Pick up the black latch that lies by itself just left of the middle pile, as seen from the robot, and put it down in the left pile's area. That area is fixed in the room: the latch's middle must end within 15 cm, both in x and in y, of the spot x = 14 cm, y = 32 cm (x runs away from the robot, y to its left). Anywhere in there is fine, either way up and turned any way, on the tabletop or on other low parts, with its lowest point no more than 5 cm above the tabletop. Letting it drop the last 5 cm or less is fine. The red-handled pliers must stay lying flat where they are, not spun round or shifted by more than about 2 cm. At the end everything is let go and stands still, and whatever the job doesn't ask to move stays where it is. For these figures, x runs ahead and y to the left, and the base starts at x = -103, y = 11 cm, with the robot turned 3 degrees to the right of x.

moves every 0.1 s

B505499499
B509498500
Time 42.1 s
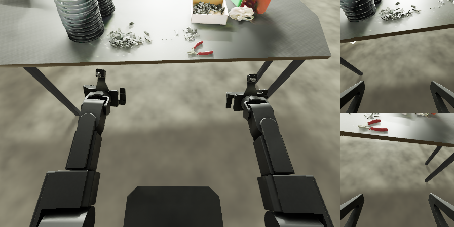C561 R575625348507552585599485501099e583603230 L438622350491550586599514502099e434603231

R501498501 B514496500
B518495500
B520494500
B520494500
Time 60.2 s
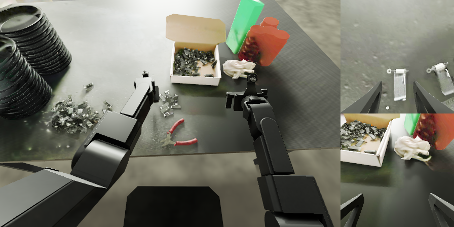C561 R575625348507552585599485501099e583603230 L476652354497597526599500513047e451592270

L502507499e497496505
L500500500500500500500
L500500500500500500500
hold
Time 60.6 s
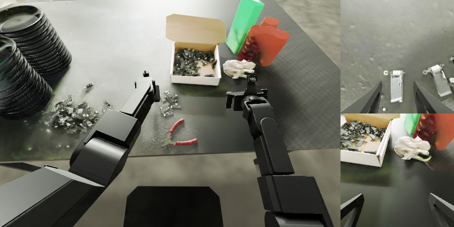C561 R575625348507552585599485501099e583603230 L476652355497596526599499513047e450591271

hold
L500500500500500500460
L500499500500500500460
L500499500500500500467
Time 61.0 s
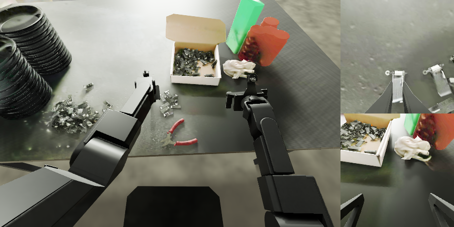C561 R575625348507552585599485501099e583603230 L476652355497596526599499513014e450591271

L500499500500500500487
L500499500500500500487
L500499500500500500485
L500499500500500500485
L498487500500500500485
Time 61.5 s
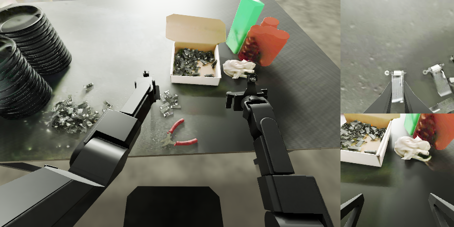C561 R575625348507552585599485501099e583603230 L476651354497597525599499513016e450591271

L497475501
L484472507504500501490
L474478509504501501490
L469484508
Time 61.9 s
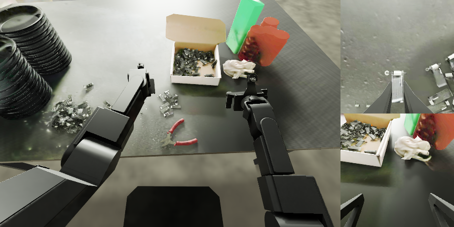C561 R575625348507552585599485501099e583603230 L469643356496596527599501512016e445591271

L466490508
L467491511503499499490
L465491513503498500490
L463494511502499500490
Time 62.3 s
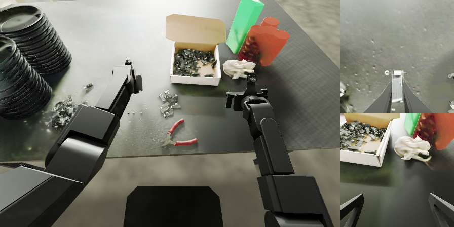C561 R575625348507552585599485501099e583603230 L457640360496596529599501511015e437589271

L465496511
L462499509501498500490
L461502509501498500490
L462503509
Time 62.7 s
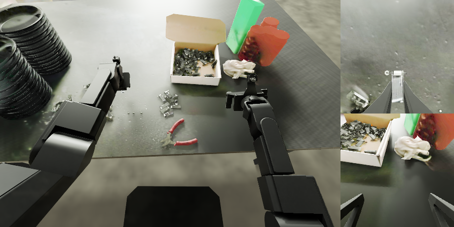C561 R575625348507552585599485501099e583603230 L443640363496595531599500511015e429586272

L463503509501498500490
L463506508
L468510506
L472511505500498500490
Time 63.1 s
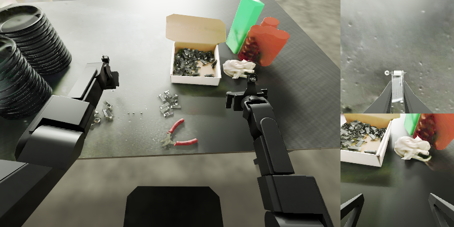C561 R575625348507552585599485501099e583603230 L431642367495594534599501511015e424582274

L477509504
L487505500
L492508500
L497510501
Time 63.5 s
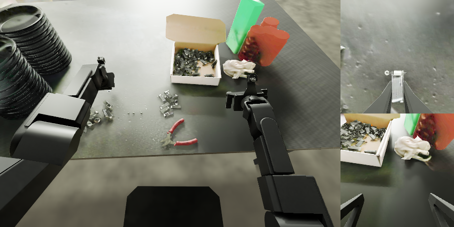C561 R575625348507552585599485501099e583603230 L425644368495594534599502512015e423580276

L497512500
L500511499
L501509500
L503508501
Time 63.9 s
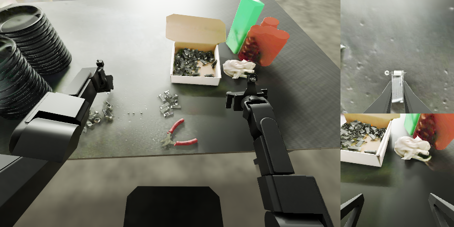C561 R575625348507552585599485501099e583603230 L423648368494594534599502512015e423579277

L503508501
L505508501
L506506500
L506503500
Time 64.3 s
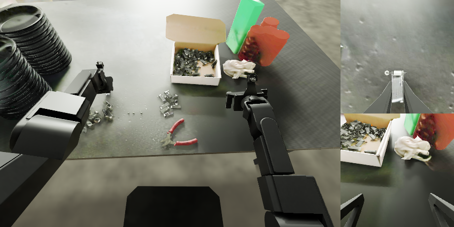C561 R575625348507552585599485501099e583603230 L422650368494594533599502513015e423578278

L507500501
L507500502
L505500502
L503500501
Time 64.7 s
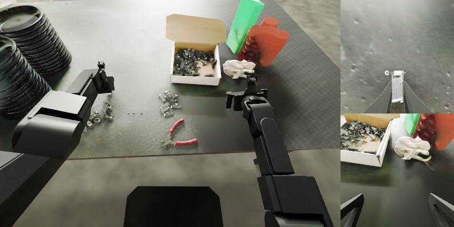C561 R575625348507552585599485501099e583603230 L424650368495594534599501513015e424578279

hold
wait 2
L500499499500500500523
L500498500500500500523
L500488500500500500525
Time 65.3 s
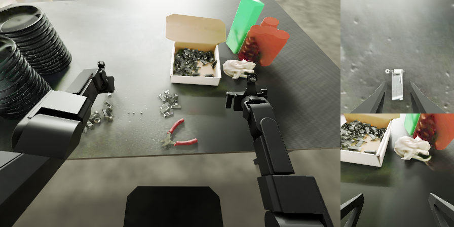C561 R575625348507552585599485501099e583603230 L424650368495594532599501513036e424578278

L500477500500500500510
L500463499503501500517
L494459490502500501514
L492462483503500501516
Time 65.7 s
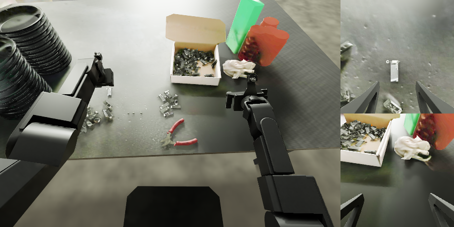C561 R575625348507552585599485501099e583603230 L425636366496595531599500513056e421580274

L496464482504500501509
L497479487503500501505
L497493495
L495500497
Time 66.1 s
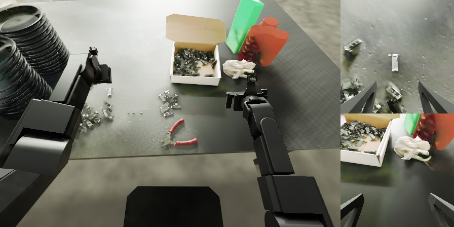C561 R575625348507552585599485501099e583603230 L426628363496594534599500512063e418582269

L494502496
L494502496
L494502496
L495503496
L496503497
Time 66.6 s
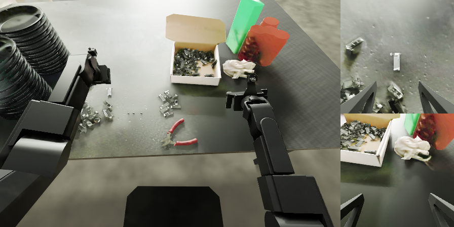C561 R575625348507552585599485501099e583603230 L425629362495594534599500513063e417583268

L499501498
hold
hold
hold
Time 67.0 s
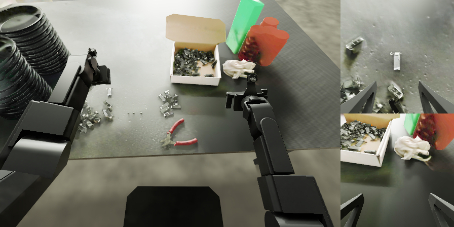C561 R575625348507552585599485501099e583603230 L425629362495594534599500513063e417583268

hold
hold
hold
hold
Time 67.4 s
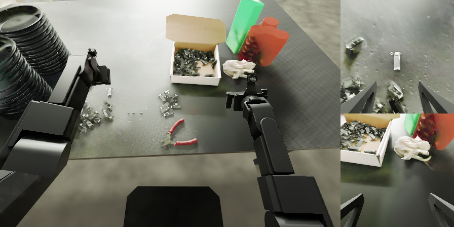C561 R575625348507552585599485501099e583603230 L425629362495594534599500513063e417583268

hold
hold
hold
hold
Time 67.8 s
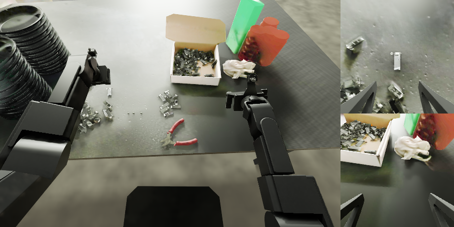C561 R575625348507552585599485501099e583603230 L425629362495594534599500513063e417583268

hold
hold
hold
hold
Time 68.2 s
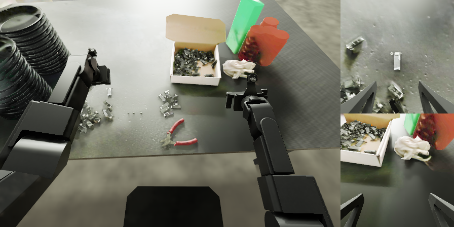C561 R575625348507552585599485501099e583603230 L425629362495594534599500513063e417583268

done
